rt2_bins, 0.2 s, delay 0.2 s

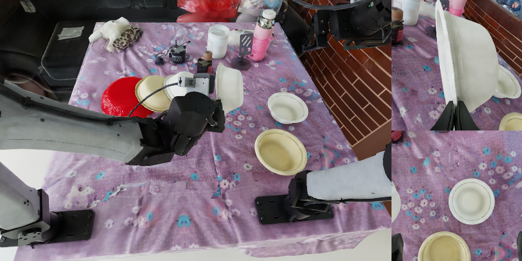R 277 -350 308, 49 2 -87, 2 -100 0, 98. L 243 -115 165, 78 -57 -28, -44 -80 40, 4. Camera -101 -13 561, 55 -8 -83, -8 -100 5

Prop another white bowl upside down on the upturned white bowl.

0 128 128 128 128 128 128 0 144 126 125 104 139 139 255
